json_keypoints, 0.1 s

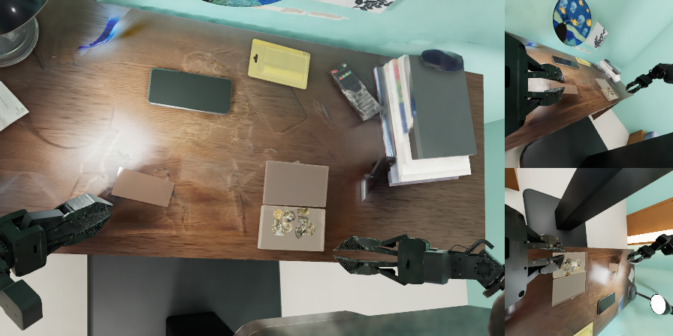R 58 -217 88, 7 68 -73, 100 -9 1, 9. L 159 220 78, 34 -82 -45, -74 6 -67, 15. Camera 147 194 856, 10 -29 -95, -3 -96 29
{"right": {"points": [50.1, -298.7, 175.0, 43.7, -215.6, 87.6, 72.6, -218.2, 87.7]}, "left": {"points": [118.2, 318.7, 132.3, 146.2, 221.0, 66.2, 171.9, 218.8, 89.3]}}

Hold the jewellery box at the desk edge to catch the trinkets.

{"done": true}
